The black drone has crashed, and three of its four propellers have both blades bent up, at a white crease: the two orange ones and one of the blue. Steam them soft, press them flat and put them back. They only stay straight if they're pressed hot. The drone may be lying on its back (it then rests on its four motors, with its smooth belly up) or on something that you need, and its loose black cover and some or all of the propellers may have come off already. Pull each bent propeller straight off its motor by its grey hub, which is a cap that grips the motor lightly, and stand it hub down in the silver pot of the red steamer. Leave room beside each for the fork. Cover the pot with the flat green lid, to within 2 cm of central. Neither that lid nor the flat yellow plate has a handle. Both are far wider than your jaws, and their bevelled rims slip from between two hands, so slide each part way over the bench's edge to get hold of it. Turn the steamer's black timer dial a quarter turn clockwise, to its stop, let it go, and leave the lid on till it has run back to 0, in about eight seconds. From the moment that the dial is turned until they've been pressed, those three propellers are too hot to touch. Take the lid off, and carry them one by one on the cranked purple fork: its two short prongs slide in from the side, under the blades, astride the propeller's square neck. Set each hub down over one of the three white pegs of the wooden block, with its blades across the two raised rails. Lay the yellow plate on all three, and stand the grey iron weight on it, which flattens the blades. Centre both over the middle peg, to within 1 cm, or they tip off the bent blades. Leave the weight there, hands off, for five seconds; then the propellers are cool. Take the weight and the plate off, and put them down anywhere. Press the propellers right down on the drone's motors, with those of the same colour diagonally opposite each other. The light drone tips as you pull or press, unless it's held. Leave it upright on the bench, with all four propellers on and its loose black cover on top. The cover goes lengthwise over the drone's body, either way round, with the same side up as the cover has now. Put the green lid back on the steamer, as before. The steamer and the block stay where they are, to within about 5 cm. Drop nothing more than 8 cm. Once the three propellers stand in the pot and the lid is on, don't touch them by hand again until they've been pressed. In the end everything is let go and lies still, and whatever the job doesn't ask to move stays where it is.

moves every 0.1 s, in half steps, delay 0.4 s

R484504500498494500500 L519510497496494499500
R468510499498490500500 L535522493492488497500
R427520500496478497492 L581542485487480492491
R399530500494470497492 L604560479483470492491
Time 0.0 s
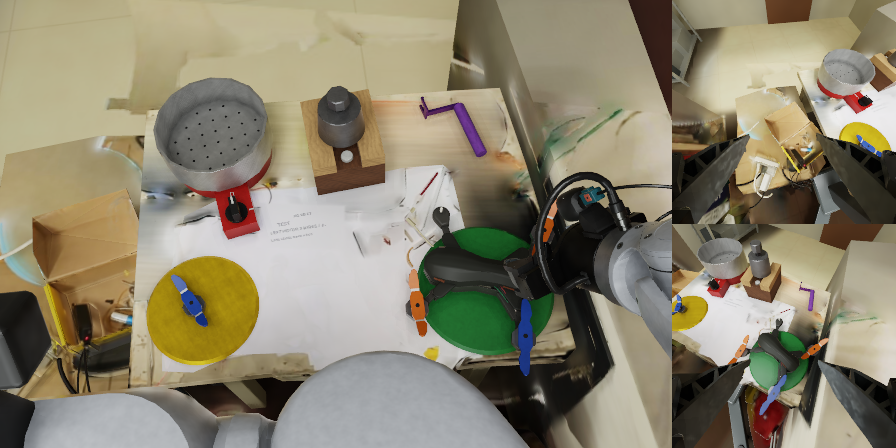C564 R544670323475583549588499547082e563575226 L369668335510582557598501482083e333584236

R379532501494464499490 L629566474481470489488
R379534501494464497494 L629568472481468489493
R379532501494464497491 L629566474483468490490
R379532499494462497493 L627568474483466492493
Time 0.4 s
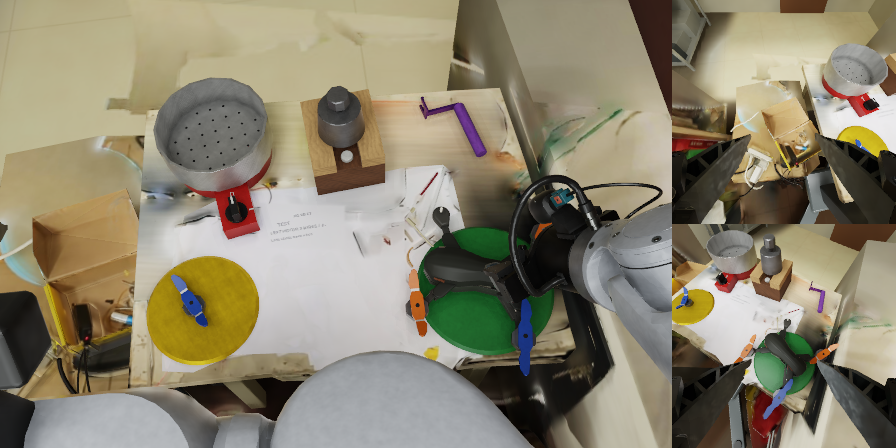C564 R533673323471585544582499558075e565577231 L380676333501586551600499500075e333595244

R379532501494462497490 L625568475483466493490
R377532501494462497493 L625568473483466493493
R377530501496462497491 L623570473484464496491e592514645
R379530501496464497494 L618566480488466500494
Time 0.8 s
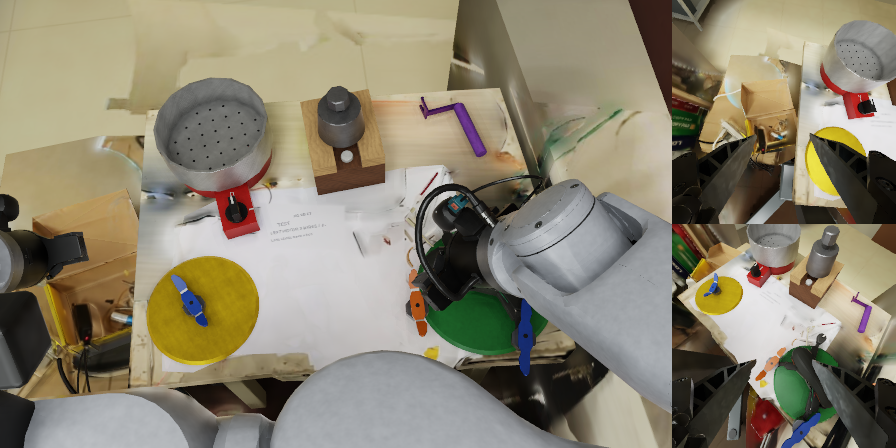C564 R511680323465588532566499576064e570585246 L402689328493592540596496527062e340619264

R407522499496474497494 L579544499495478505494
R433514501498482500500 L557530498495486503500e569488570
R467506503500490500500 L525514497498492502500e535488535
R488500502 L507502505
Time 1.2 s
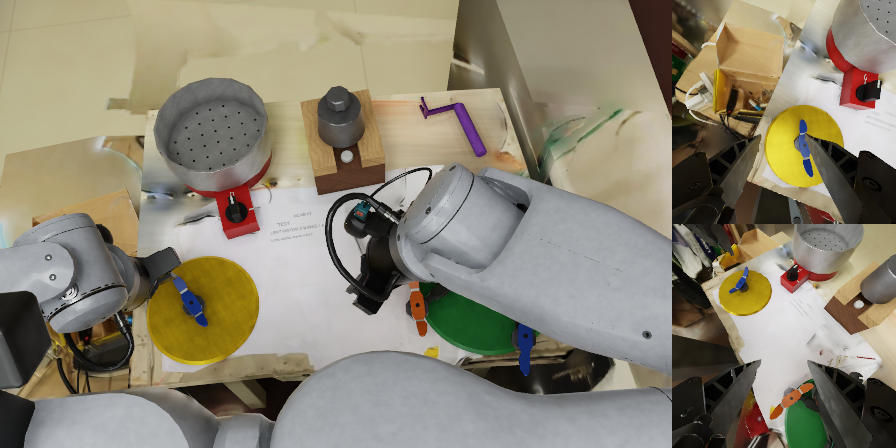C564 R489687323462590520545500589053e570596264 L426703322487596525585497553051e356631284

hold
hold
hold
L499508504
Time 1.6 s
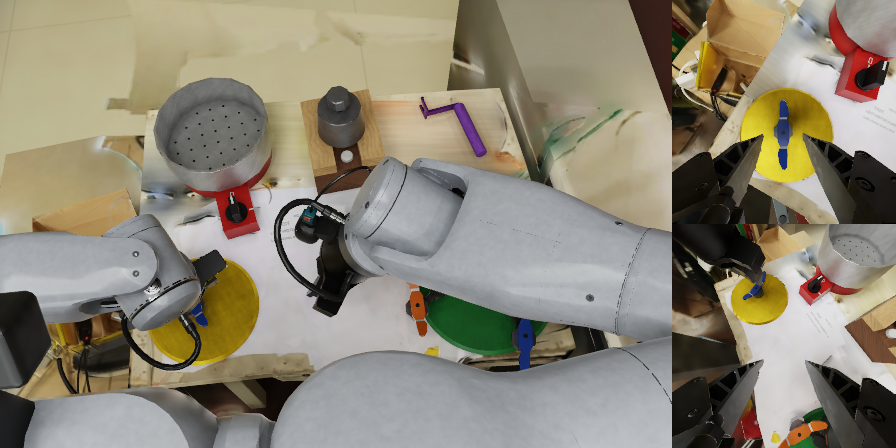C564 R481689323461591516538500593050e568602274 L433707321484596522581499559048e366629296

L499516504
L498528500e510488516
L498536498e514486518
L495532503
L498530502
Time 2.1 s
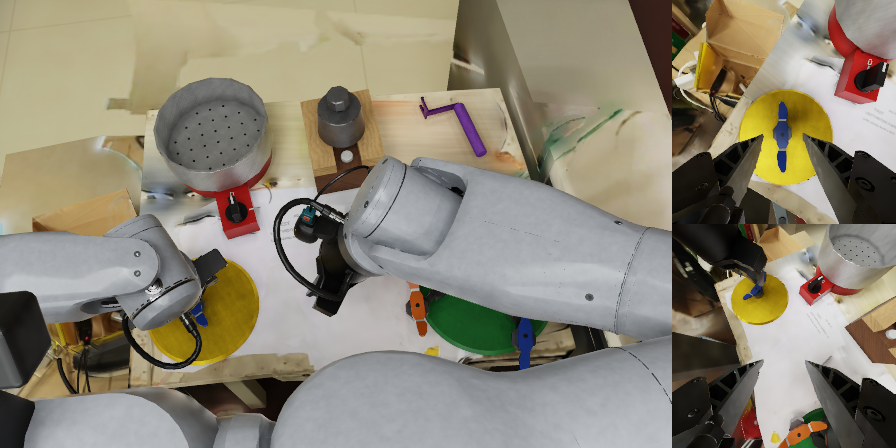C564 R481688323461591516538500593050e568602274 L433708323484596523581499559048e367628297

L498524498e512492512
L499518496e512486518
L497506504500500502469
L500502502500500502469
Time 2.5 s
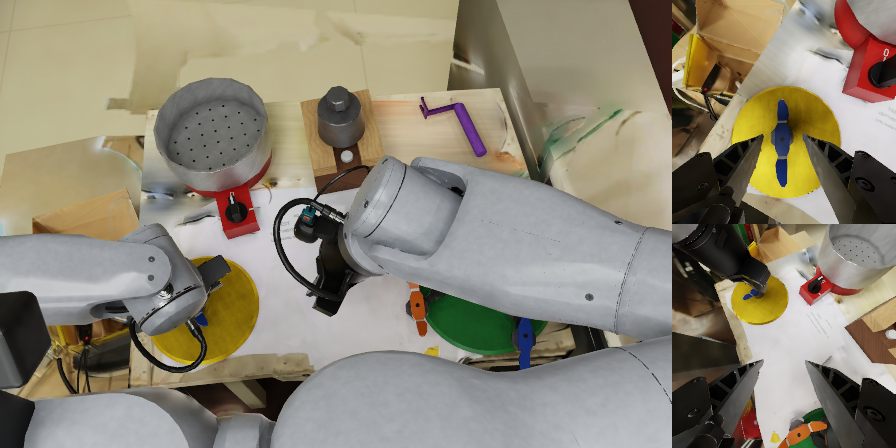C564 R481688323461591516538500593050e568602274 L433715323485596523581499559048e368627299

L500500500500500502482
L500500500500500500488
L498500500500500500488
L498500500500500500488
